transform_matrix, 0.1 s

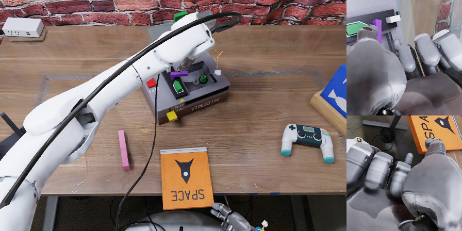R 267 -102 10, 55 83 -13, 16 5 99, 33, tips -61 -143 234, -58 -185 235, -28 -145 134, -8 -148 133, 10 -153 129. L 672 -2 176, 12 66 -75, 94 -32 -13, 37, tips -70 143 219, -69 189 220, -32 146 134, -10 144 129, 6 152 117. Camera 40 13 880, 53 1 -85, 1 -100 0
right matrix: -0.823 0.157 0.546 0.267 0.559 0.049 0.828 -0.102 0.103 0.986 -0.129 0.010; gripper: 0.033; thumb: -0.061 -0.143 0.234; index: -0.058 -0.185 0.235; middle: -0.028 -0.145 0.134; ring: -0.008 -0.148 0.133; little: 0.010 -0.153 0.129
left matrix: 0.322 0.939 0.118 0.672 0.684 -0.317 0.656 -0.002 0.654 -0.131 -0.745 0.176; gripper: 0.037; thumb: -0.070 0.143 0.219; index: -0.069 0.189 0.220; middle: -0.032 0.146 0.134; ring: -0.010 0.144 0.129; little: 0.006 0.152 0.117

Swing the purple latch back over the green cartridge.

right matrix: -0.823 0.157 0.546 0.274 0.559 0.050 0.828 -0.092 0.103 0.986 -0.129 0.009; gripper: 0.040; thumb: -0.062 -0.142 0.234; index: -0.058 -0.186 0.235; middle: -0.028 -0.144 0.134; ring: -0.008 -0.148 0.132
left matrix: 0.321 0.940 0.118 0.673 0.684 -0.316 0.657 -0.003 0.655 -0.131 -0.744 0.168; gripper: 0.040
